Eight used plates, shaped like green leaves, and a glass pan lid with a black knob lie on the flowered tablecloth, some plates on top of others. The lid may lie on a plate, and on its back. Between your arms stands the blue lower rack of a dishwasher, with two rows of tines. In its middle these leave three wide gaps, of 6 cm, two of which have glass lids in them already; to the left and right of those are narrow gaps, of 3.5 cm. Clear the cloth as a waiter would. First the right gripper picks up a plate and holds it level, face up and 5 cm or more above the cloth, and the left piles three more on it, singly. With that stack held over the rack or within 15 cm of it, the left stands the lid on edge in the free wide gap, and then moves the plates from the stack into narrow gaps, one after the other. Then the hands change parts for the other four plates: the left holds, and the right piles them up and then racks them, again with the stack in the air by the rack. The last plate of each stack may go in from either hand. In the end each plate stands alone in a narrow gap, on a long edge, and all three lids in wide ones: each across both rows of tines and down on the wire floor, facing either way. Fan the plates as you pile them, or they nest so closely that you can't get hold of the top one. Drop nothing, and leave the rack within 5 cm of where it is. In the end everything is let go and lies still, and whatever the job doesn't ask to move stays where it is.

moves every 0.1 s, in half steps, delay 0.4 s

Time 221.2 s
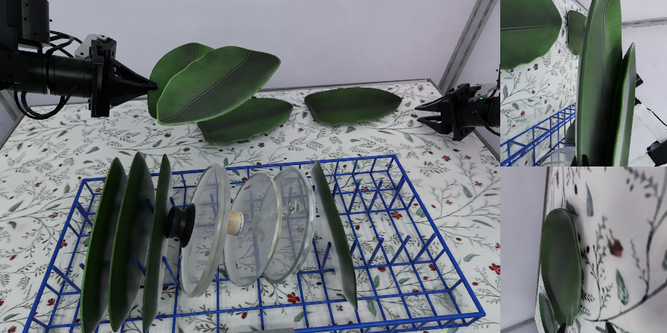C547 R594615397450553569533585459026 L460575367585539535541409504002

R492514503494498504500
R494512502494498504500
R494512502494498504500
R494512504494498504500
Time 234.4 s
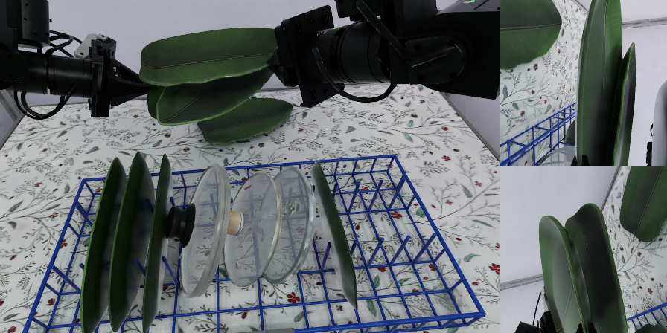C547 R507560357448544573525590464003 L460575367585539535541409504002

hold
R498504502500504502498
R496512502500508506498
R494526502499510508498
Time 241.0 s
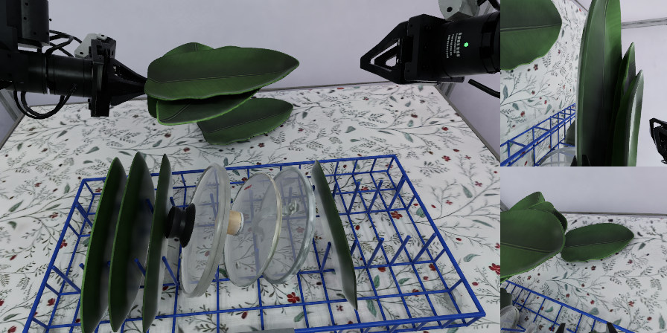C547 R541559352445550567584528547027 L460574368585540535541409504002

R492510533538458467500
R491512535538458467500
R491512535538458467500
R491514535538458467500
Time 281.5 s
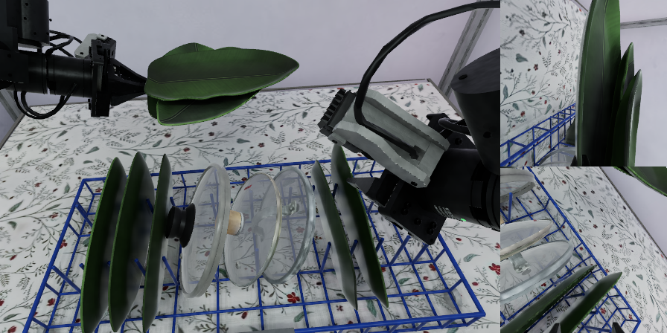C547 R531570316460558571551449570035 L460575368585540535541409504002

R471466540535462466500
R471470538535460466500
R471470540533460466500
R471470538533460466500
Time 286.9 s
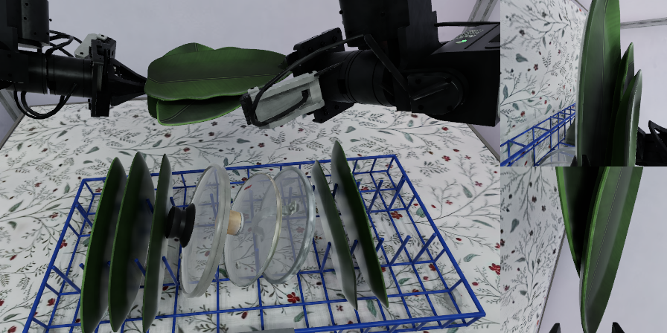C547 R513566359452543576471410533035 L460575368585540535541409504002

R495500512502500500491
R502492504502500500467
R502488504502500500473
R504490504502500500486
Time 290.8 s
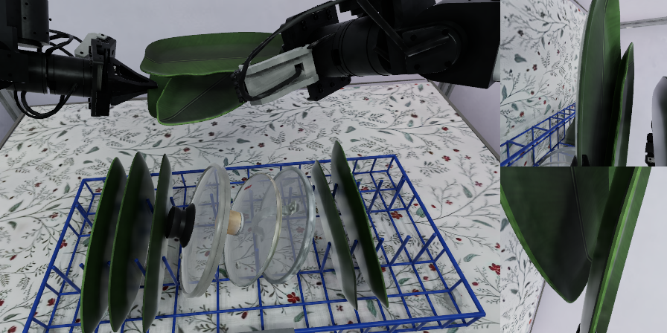C547 R512562361454547575469412536003 L460574368585539535541409503002

R550502439464536525498
R553518436458538525498
R553520432456540525498
R549518429456540527498
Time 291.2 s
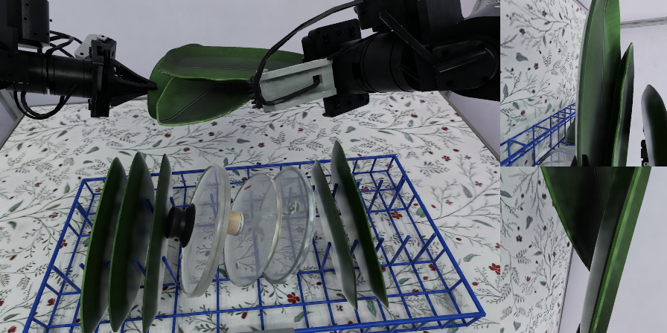C547 R518562355458550575481414547003 L460575367585540535541409504002

R549514429458540527498
R549512429458540527498
R547514427458540527498
R545514427456538527498
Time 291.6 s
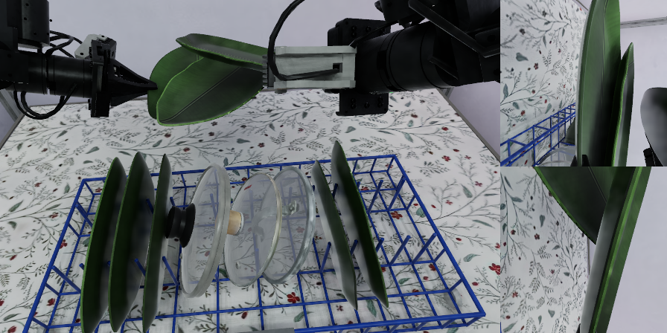C547 R524562349463557574501421561003 L460575367585540535541409504002

R545514427456538527498
R543514427456538529498
R542514425456538529498
R542512425456536529498
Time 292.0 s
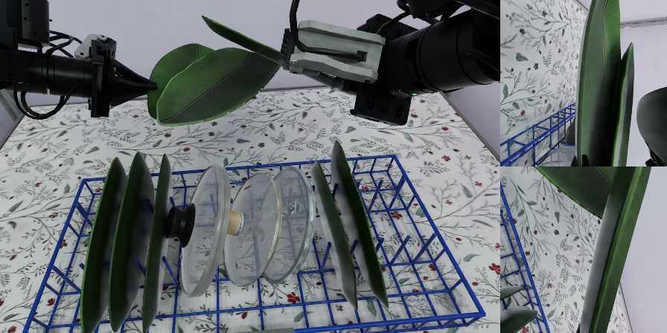C547 R529561343466563570523434571003 L460575367585540535541409504002

R544516423456536529498
R544520423454536527498
R544522423454536527498
R544526423452536525498
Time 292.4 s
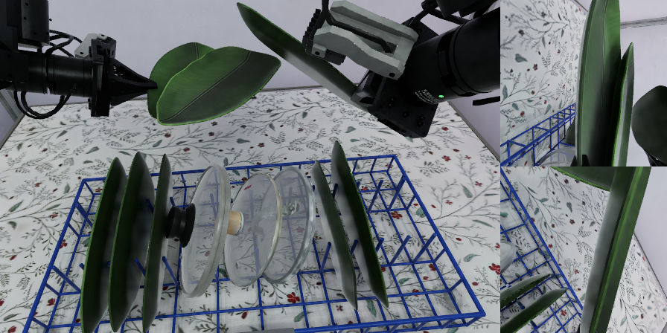C547 R534561336469570564545451575003 L460574368585539535541409504002

R543526425452538525498
R543524425452538525498
R542522425454538527498
R542522423454538527498
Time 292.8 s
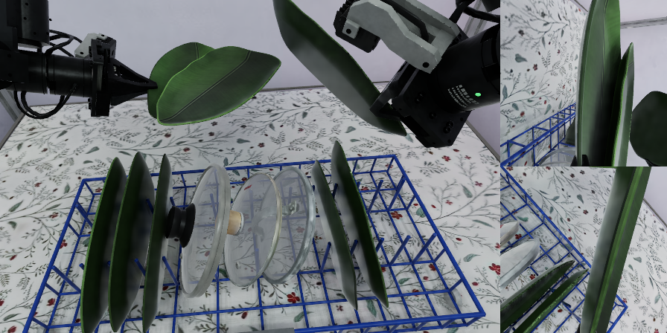C547 R538560328467574558562471573003 L460574368585539535541409504002

R540522423454538527498
R536522424454538527498
R532526422454538527498
R530532420456538525498
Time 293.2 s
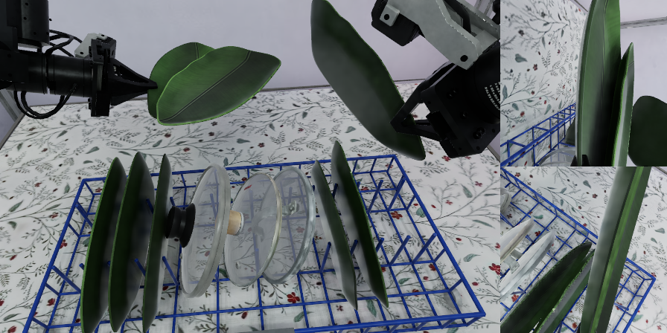C547 R541560320464578551577493564003 L460574368585539535541409504002

R525532436465530518498
R514538443471518508498
R505540452478510500498
R499546452480502497498
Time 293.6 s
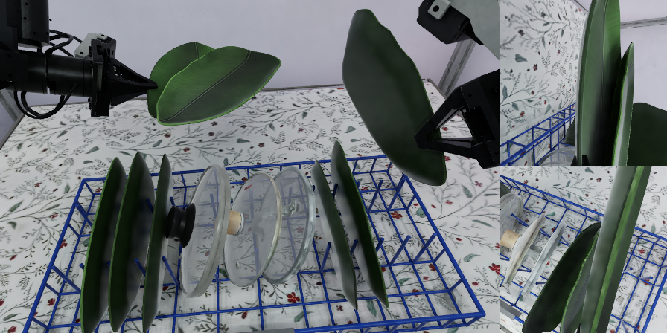C547 R545560312459579545586518547003 L460574368585539535541409504002

R497544454484500497498
R501534460488500497498
R500528466490500497498
R500524470492500495498
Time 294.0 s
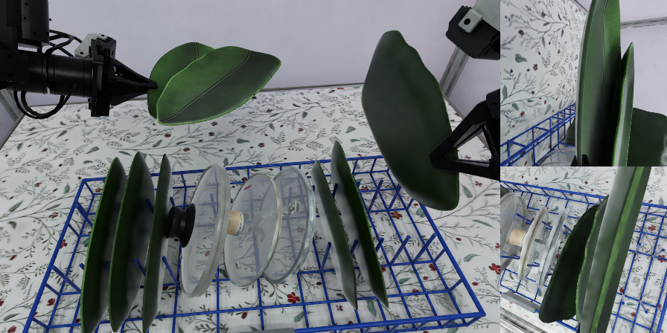C547 R546562307458580542589527537003 L460574368585539535541409504002

R500528472492500495498
R504528472494500494498
R508526478494500494498
R511520483496500494498
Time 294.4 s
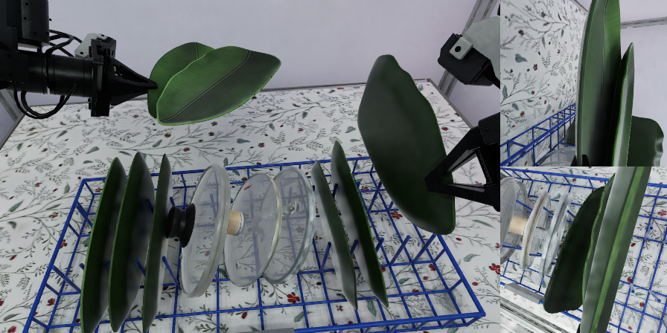C547 R545565303457582539589529536003 L460574368585539535541409504002

R513516487497500492498
R513518487497500492498
R513518487497500492498
R513518487497500492498
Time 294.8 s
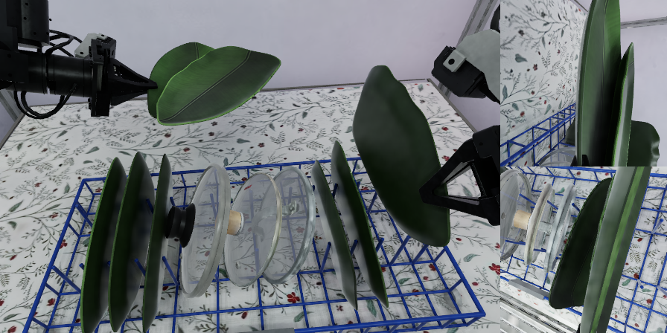C547 R543566301456582537588531536003 L460574368585539535541409504002

R513516489497500492498
R511514491499500492498
R511510493498500494498
R508508495
R506504496
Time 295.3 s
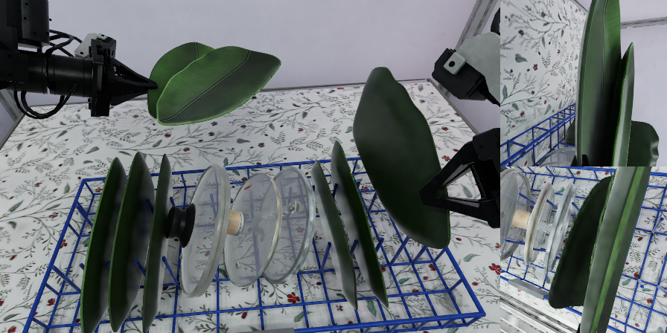C547 R543567300457582537588531536003 L460574368585539535541409504002

hold
hold
hold
hold
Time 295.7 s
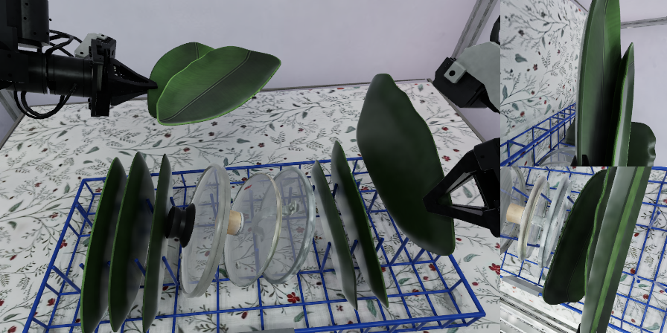C547 R544568300458583537589529536003 L460574368585539535541409504002

R500504506506502496498
R501508510511504493498
R497522510515504493498
R491532511516502495498
R489550513514502501498
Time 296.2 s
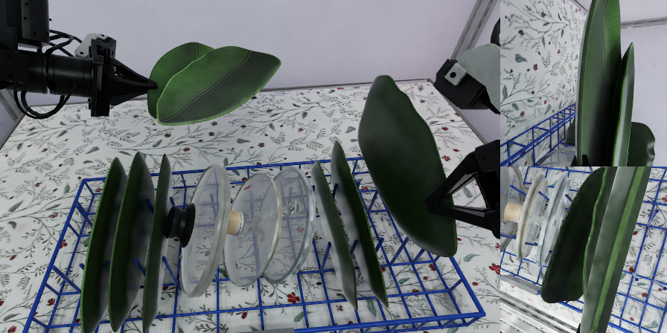C547 R545568299459584536589528535003 L460574368585539535541409504002

R487562517512500507498
R489570519509502509498
R489574517507502511498
R485544519509502511498
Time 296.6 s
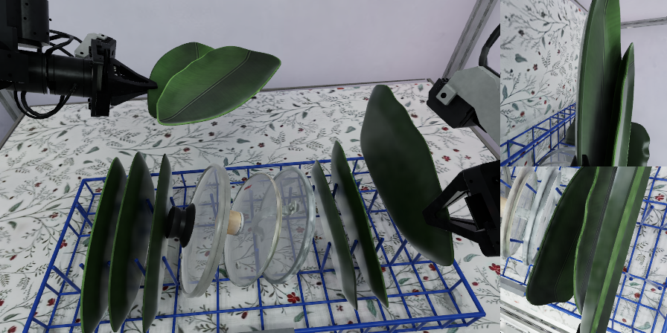C547 R546574299464585539590522537003 L460574368585539535541409504002

R485536519509500511498
R485534519509500511498
R491542515505500508498
R497550510502500504498
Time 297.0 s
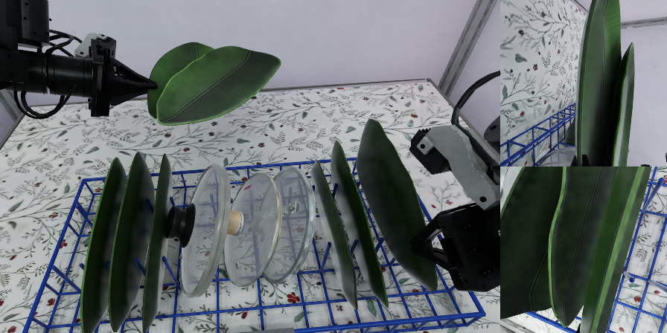C547 R547588298466586539591520537003 L460574368585539535541409504002

R497528510
R499514508504500502498
R504510504
R504508500
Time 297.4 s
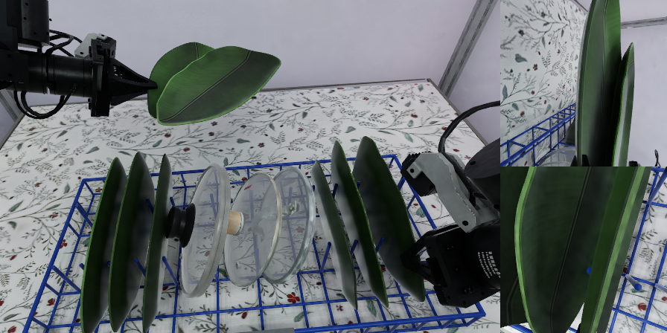C547 R547596298465585540591521537003 L460574368585539535541409504002

R504508502
R504508500
R504506502498500498518
R504504500498500498518
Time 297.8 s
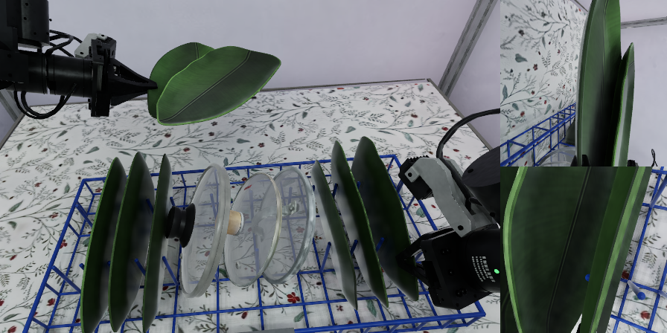C547 R546597299463583541590522537003 L460574368585539535541409504002

R504502502498500498515
R504502500
R513486491496500494500
R522472479493500491500
R524440480497496492516
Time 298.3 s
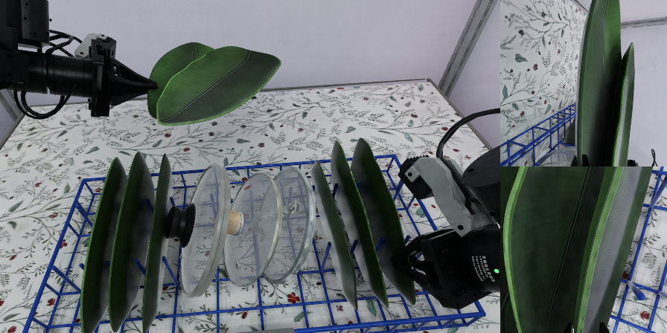C547 R546597299463583542590522537019 L460574368585539535541409504002

R519408483502490496516
R501404514516480497511
R487416537524470496500
R482444551531464492500
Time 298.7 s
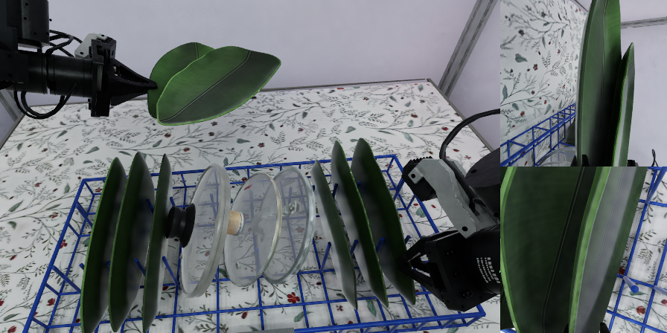C547 R548596298465584541591520537021 L460574368585539535541409504002

R476458552533458490500
R468466548537452491500
R463466545539448493500
R461466545541446493500
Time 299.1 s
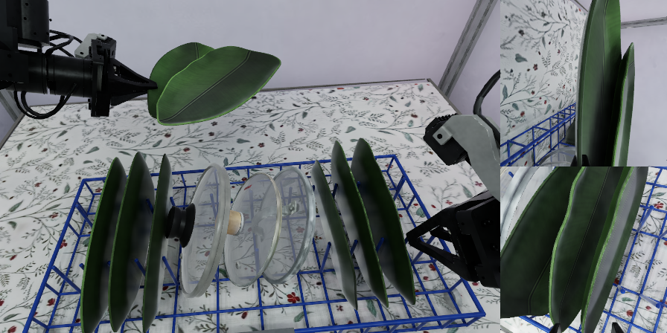C547 R548582301461579547588517545035 L460574368585539535541409504002

R461468543541444493500
R459474541541444493500
R459476537541444493500
R457480535541444493500
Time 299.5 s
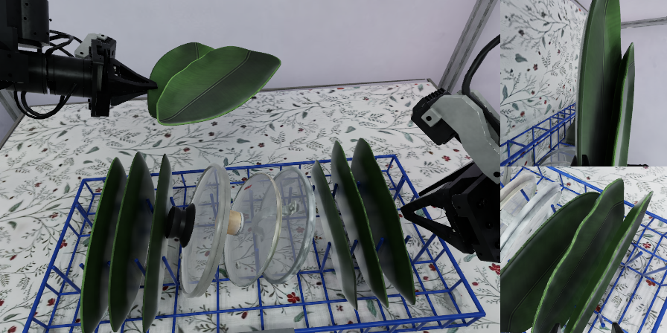C547 R547579308457573553579502562035 L460574368585539535541409504002

R460484533541444493500
R460484533541444493500
R459480535541446493500
R458476533540446495500
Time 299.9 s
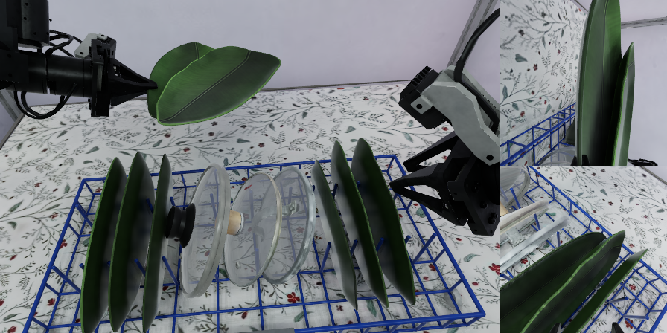C547 R544574315448564556564485576035 L460574368585539535541409504002

R456472533542444495500
R456468533542444495500
R456464533544444495500
R456458533544444497500
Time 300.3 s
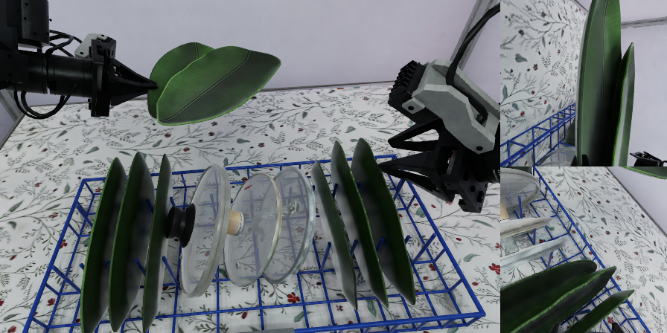C547 R541571322440556556546467582035 L460574368585539535541409504002

R456454533546444499500
R458454533546444499500
R458458531544444497500
R458462529544444497500
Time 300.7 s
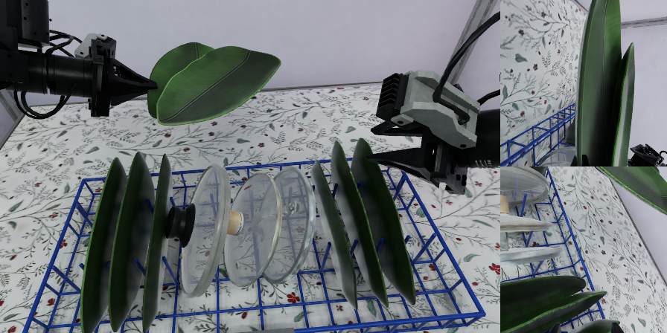C547 R538572327431551552525451583035 L460574368585539535541409504002

R458464527542444497500
R460472523540444497500
R462478521538444497500
R465480520536444497500
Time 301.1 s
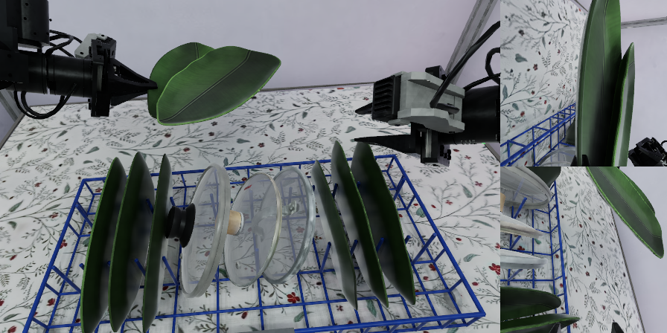C547 R534568334422544545504432574035 L460574368585539535541409504002

R465482518536444497500
R465484518532444494500
R465488518530446494500
R458488527526452496500
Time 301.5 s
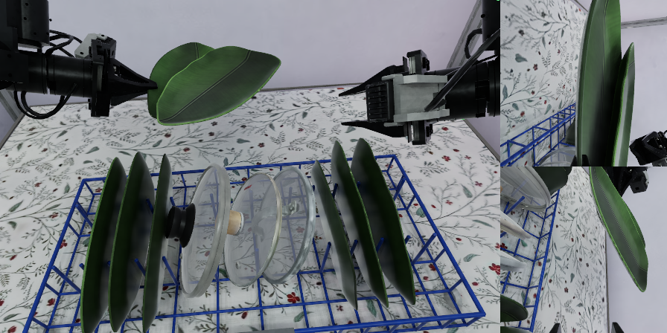C547 R530566339416541537488421560035 L460574368585539535541409504002

R458488531522458498500
R462490527514466499500
R459500513504474500500
R458508499498480502500
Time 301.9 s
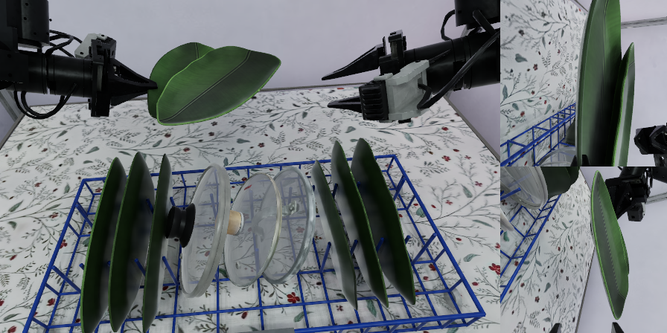C547 R525563346411538526474412539035 L460574368585539535541409504002

R457514491492484503500
R457514489490486503500
R457508491492488503500
R462502495492490503500
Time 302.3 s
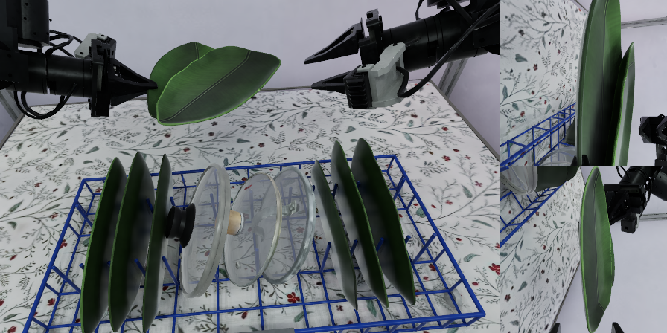C547 R521561353410538522468409525035 L460574368585539535541409504002

R466500498494492506500
R468502500492492505500
R468506500492494503500
R470506500490494503500
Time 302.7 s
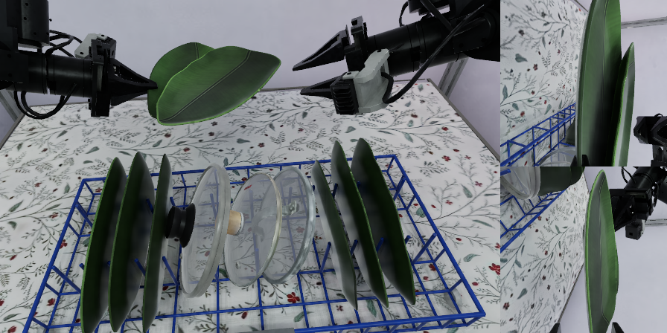C547 R516564353409538518466409525035 L460574368585539535541409504002

R476504498492494503500
R480502497492494503500
R484500497492494503500
R484500497492494503500
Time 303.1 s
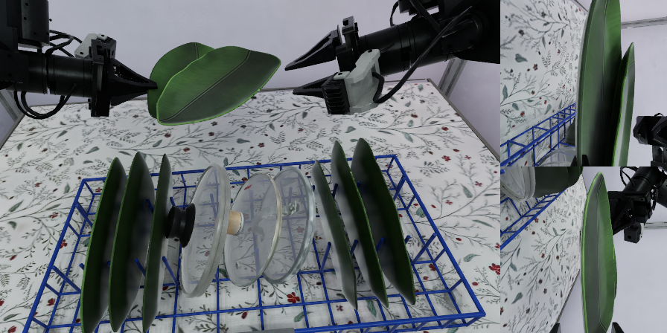C547 R514564354409538518467409524035 L460574368585539535541409504002

R484500497492496503500
R486502493492496503500
R491504489492494501500
R495500492494496502500
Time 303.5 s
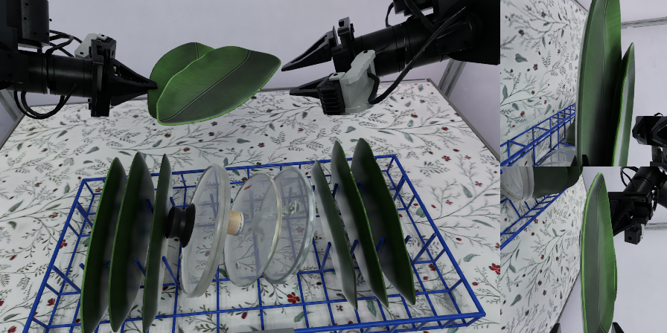C547 R513564354409538517467409524035 L460574368585539535541409504002

R498500494
R500500494
R500502494
R502502496
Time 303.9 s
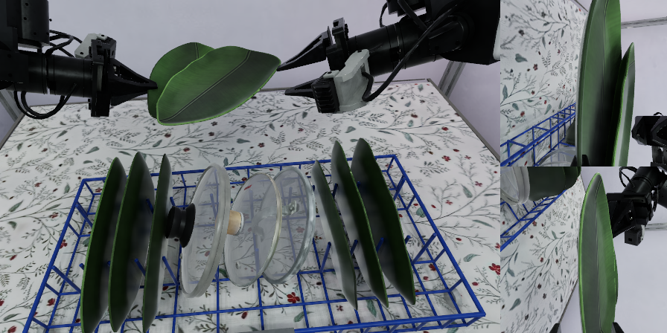C547 R511564354409537516467409525035 L460574368585539535541409504002

hold
hold
hold
hold
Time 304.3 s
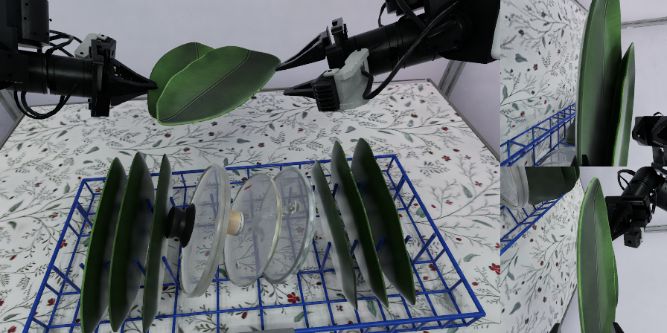C547 R511564354408537514468409527035 L460574368585539535541409504002

R488506501
R474512502
R458518503500498498500
R445526506
R459518513
R477508516504504498500
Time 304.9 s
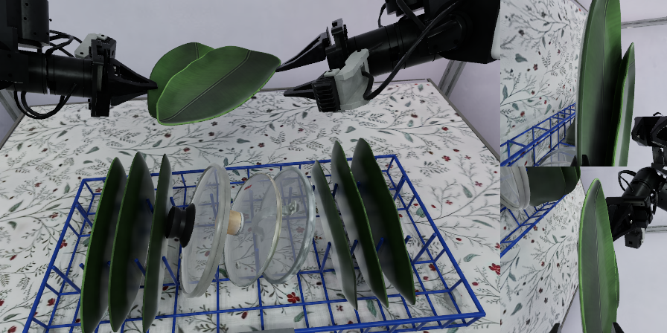C547 R510565353408537513467410527035 L460574368585539535541409504002

R493496520508506501500
R498490524508506501500
R498494522508506501500
R499496520506506500500
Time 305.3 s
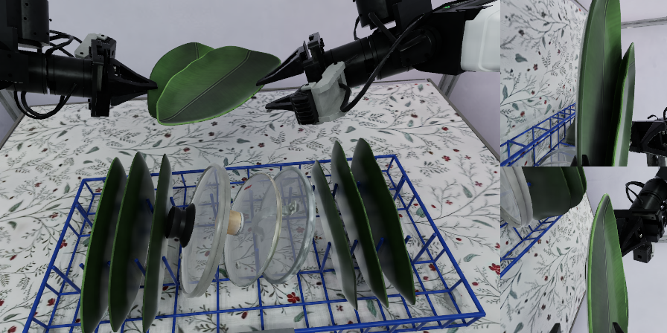C547 R504569351408538509465411529035 L460574368585539535541409504002

R499498518506506500500
R499502514504504500500
R491504511
R481506511502504500500
